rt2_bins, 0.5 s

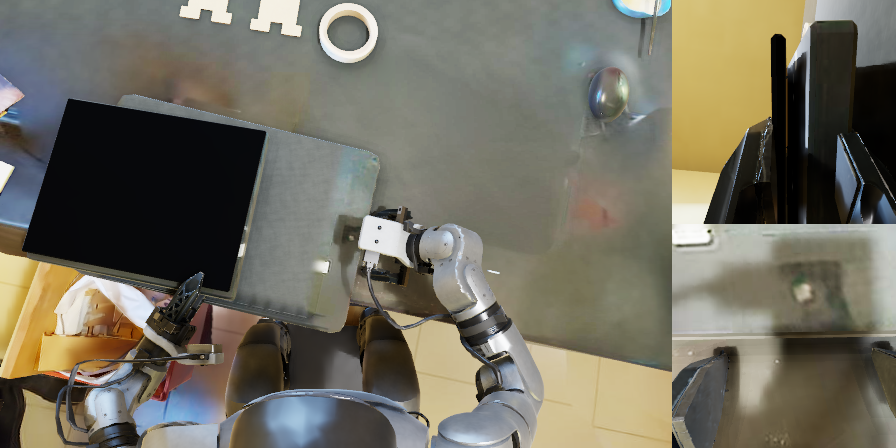R 242 -79 12, 10 55 -83, 98 -20 -1, 79. L 181 180 62, 85 -52 1, -5 -11 -99, 26. Camera 159 13 868, 13 -4 -99, 1 -100 4

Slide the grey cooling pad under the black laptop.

0 129 127 128 128 128 128 0 128 127 124 136 129 128 255
